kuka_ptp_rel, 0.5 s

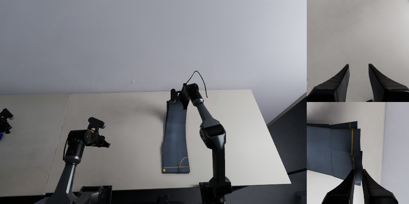R joints 12 130 -120 -3 64 -73, 531 -191 144, 36 4 -93, 93 -6 36, 12. L joints -2 65 -54 -5 61 23, 243 282 229, 40 -9 -91, -40 -91 -9, 34. Camera -109 21 1079, 56 -2 -83, -3 -100 0

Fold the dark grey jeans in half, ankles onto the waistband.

R: PTP_REL {A1 5.16, A2 -22.81, A3 21.75, A4 -4.15, A5 -1.78, A6 5.69}
R: GRIP(0.0)
L: GRIP(34.8)
